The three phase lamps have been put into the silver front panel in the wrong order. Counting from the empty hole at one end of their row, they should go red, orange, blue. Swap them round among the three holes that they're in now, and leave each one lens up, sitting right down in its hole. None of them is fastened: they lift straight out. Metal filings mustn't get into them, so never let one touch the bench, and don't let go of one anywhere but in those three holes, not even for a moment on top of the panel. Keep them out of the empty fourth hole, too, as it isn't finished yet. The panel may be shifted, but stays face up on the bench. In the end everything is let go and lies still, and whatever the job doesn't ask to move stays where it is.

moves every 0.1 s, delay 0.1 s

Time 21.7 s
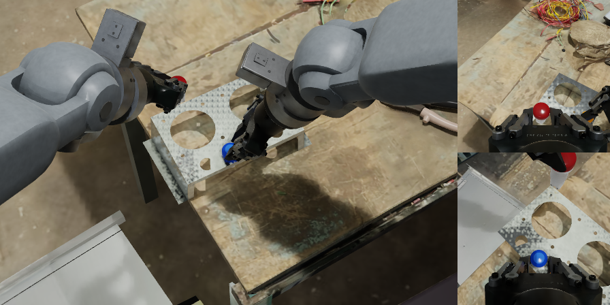C562 R496734375460591514532499595027e582602334 L478706387531577556588500452026e409607277

R500500500500500500489
R500500500500500500489
R500500500500500500489
R500492500
R500483500
R499476499
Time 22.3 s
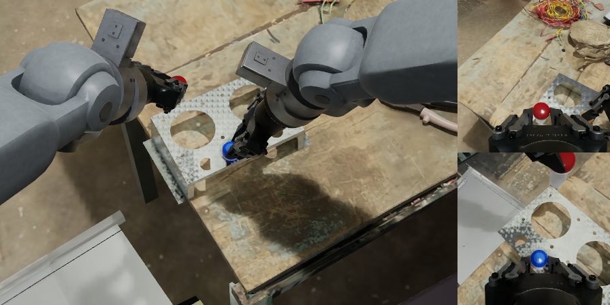C562 R496733375461591514532499595026e582601334 L478706387531577556588500452026e409607277

R499475499
R500472499
R501469500
R513476506
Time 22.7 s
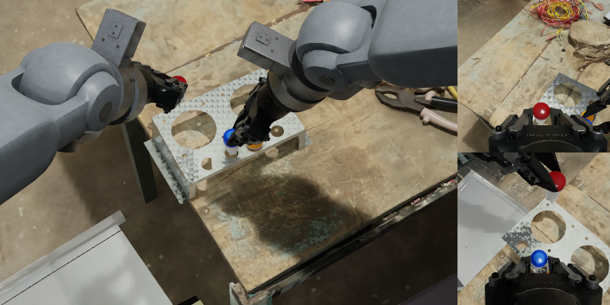C562 R497723376461591514532499595026e586596332 L478706387531577556588500452026e409607277

R523486510
R521496508
R517497509
R516497508e504494497
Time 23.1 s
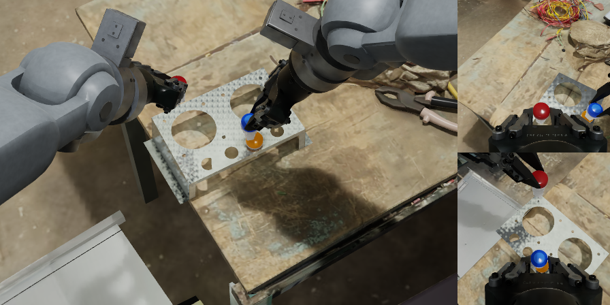C562 R503718378461591514532499595026e590592329 L478706387531577556588500452026e409607277

R520498511e504494497
R515498509
R511501507
R508503505
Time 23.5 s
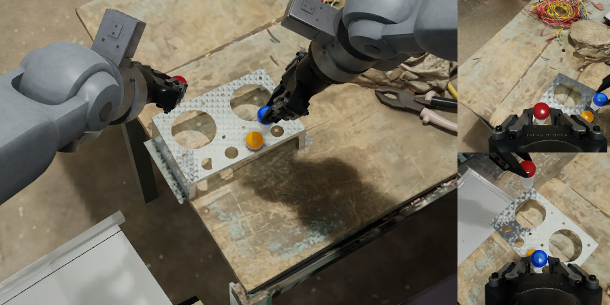C562 R509718382461591514532499595026e592591329 L478706387531577556588500452026e409607277

R507504503
R507504502
R506504503
R506504503
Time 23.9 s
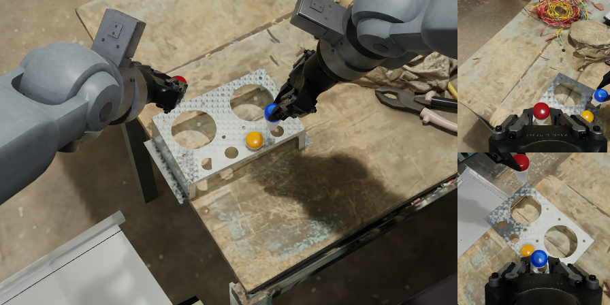C562 R512719383460591514532499595026e593592329 L478706387531577556588500452026e409607277

R506504502
R504502501
R502501500
hold
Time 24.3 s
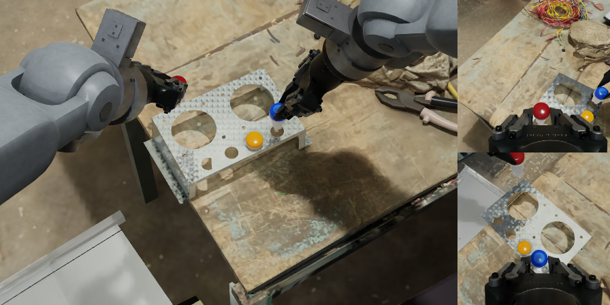C562 R514721384461591514532499595026e593592329 L478706387531577556588500452026e409607277

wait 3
R501504501
R501508501
R501512500
R500513500
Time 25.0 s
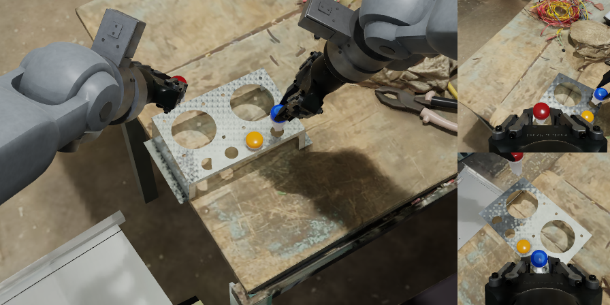C562 R514723384460591514532499595026e593594329 L478706387531577556588500452026e409607277

R500515500
R499515501
R499511500
R499509501
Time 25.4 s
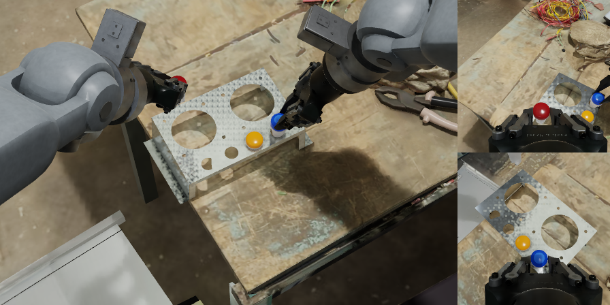C562 R515728384460591514532500595026e592597331 L478706387531577556588500452026e409607277

R498508501
R499508501
R498507501
R499504501e502507501
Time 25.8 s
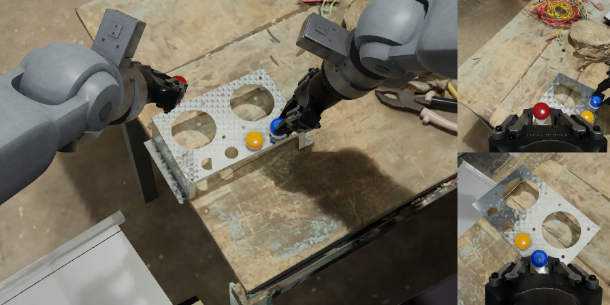C562 R515732384460591514532500595026e591599331 L478706387531577556588500452026e409607277

R498504500e503507501
R499505501
R500506500
R500503501
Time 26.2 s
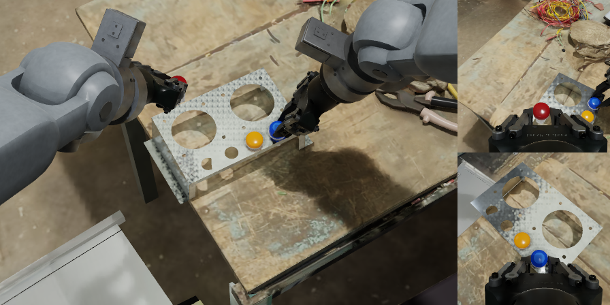C562 R514734384460591514532500595026e591601332 L478706387531577556588500452026e409607277

hold
hold
hold
R499500500500500500514
R499500500500500500510
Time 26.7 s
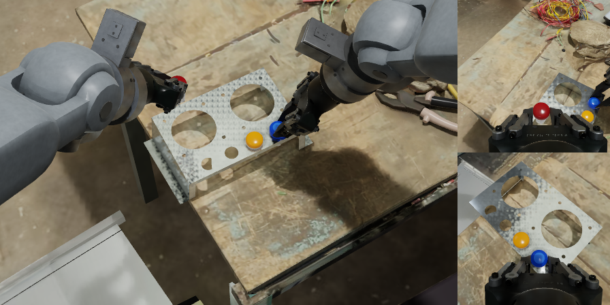C562 R514734385460591514532499595026e591602332 L478706387531577556588500452026e409607277

R499500500500500500507
hold
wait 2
R500487500
R501474500
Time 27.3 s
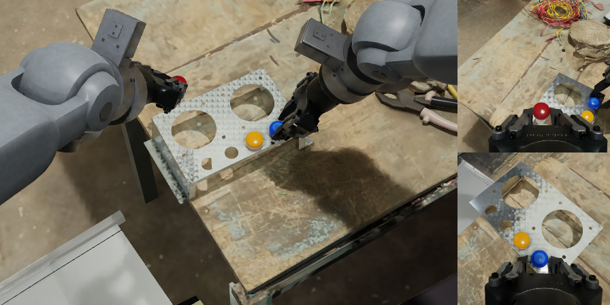C562 R514734384461591514532499595034e592601332 L478706387531577556588500452026e410607277

R506465504 L510505494
R512466506 L520511488
R513474506 L524512485
R515476507e515491491 L525513483e507502505
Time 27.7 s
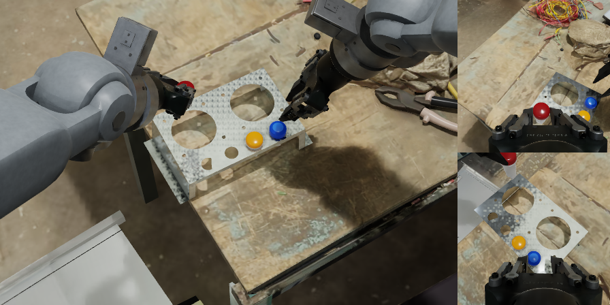C562 R517722387460591514532499595034e596595329 L482708385530577557588501452026e410608278

R517477507e515492491 L525513485e507504506
R517477510 L527515482
R514480509 L522512485
R510489505 L514506490
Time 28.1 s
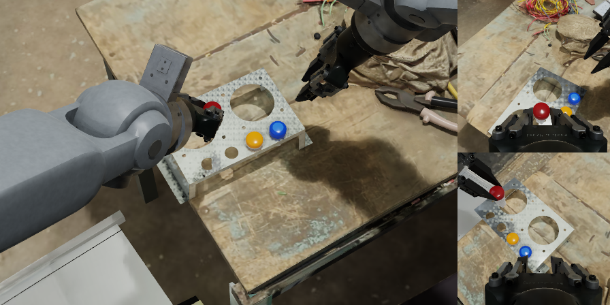C562 R523713390460591514532500595034e600591326 L492713380530577557588501452026e413610280

R509491505 L509508494
R509491504 L507511496
R510489506 L507512495
R508491504 L504510497
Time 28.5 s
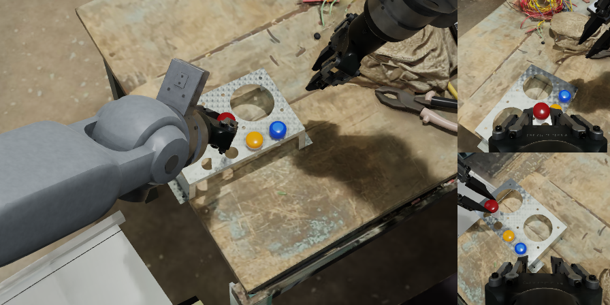C562 R526710391460591514532500595034e602590324 L496716377531577556588500452026e414613281

R507493503e498492498 L503508497e498512499
R506494503e497492498 L503508497e498513499
R505494503 L503507497
R505493503 L503506498
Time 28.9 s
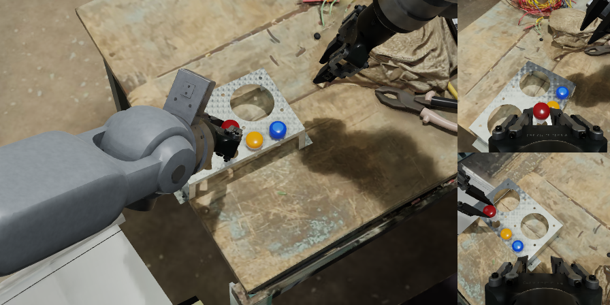C562 R528707393460591514532500595034e602587323 L497720376531577556588500452026e415616281

R504495502 L503505499
R503497502 L501503500
R502499500
R501499500
